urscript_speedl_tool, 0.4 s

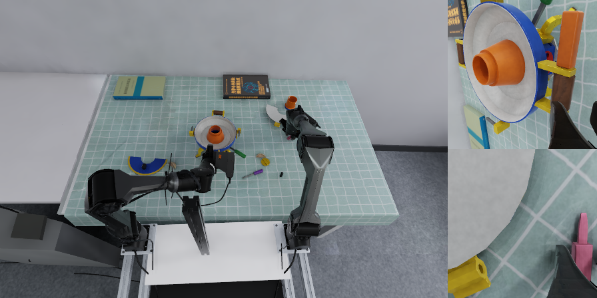R 345 950 663, 20 96 18, 64 1 -77, 27. L -34 799 440, 7 71 70, -7 70 -71, 26. Camera 968, 1 85 52, 100 -2 0

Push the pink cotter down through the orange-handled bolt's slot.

speedl(in_tool([0.001, -0.001, 0.000, 0.00, 0.00, -0.01]), a=5) # right
rq_move(255) # right
speedl(in_tool([0.000, 0.000, 0.000, 0.00, 0.00, 0.00]), a=5) # left
rq_move(190) # left
